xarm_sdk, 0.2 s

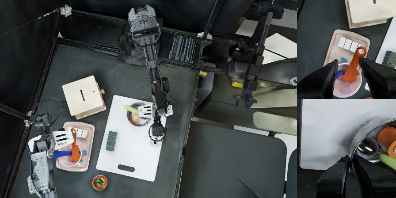R -128 -137 50, 15 2 -99, 95 28 15, 3. L 200 50 262, 17 -43 -89, -91 -41 2, 29. Camera -154 107 1286, 4 -24 -97, -98 -20 1
right.set_servo_cartesian([-128.5, -136.7, 49.6, 171.4, 1.2, 106.0])
right.set_gripper_position(45)
left.set_servo_cartesian([200.2, 50.0, 261.7, 178.7, -27.7, -65.2])
left.set_gripper_position(401)

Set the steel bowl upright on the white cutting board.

right.set_servo_cartesian([-124.8, -130.1, 43.4, 171.2, 0.4, 105.9])
right.set_gripper_position(0)
left.set_servo_cartesian([200.2, 50.0, 261.7, 178.7, -27.5, -65.2])
left.set_gripper_position(417)
